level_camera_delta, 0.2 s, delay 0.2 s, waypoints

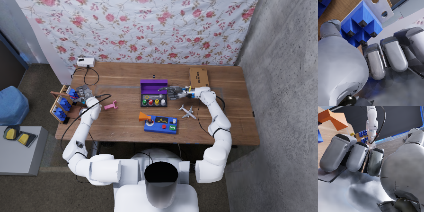R 55 1046 699, -73 -42 -54, 64 -71 -30, 67, tips -67 -126 230, -65 -207 232, -21 -142 134, -1 -145 130, 17 -145 120. L -594 1188 742, -100 2 0, 0 1 100, 51, tips -81 138 217, -83 204 217, -35 150 115, -16 152 116, 7 158 113. Camera 1306, 2 87 49, 100 -2 0

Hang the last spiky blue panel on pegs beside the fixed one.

R500501499499499500503t500499500i500500500m500500500r500500500l500500500 L490498504500500500473t500500500l500500500
